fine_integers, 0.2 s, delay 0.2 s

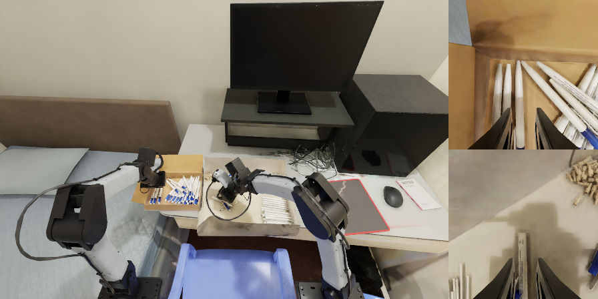R 344 41 43, 17 60 -78, 88 -46 -15, 23. L 396 322 56, 42 1 -91, 8 -100 2, 24. Camera -105 -14 791, 70 4 -72, 3 -100 -3
34400,4076,4322,-22569,-12867,-6520,2336,39573,32166,5576,30612,1365,6691,2406

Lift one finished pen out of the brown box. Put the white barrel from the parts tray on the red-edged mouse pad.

34215,4805,4241,-22228,-13040,-6530,2322,39637,32226,5200,30735,1473,6630,1790
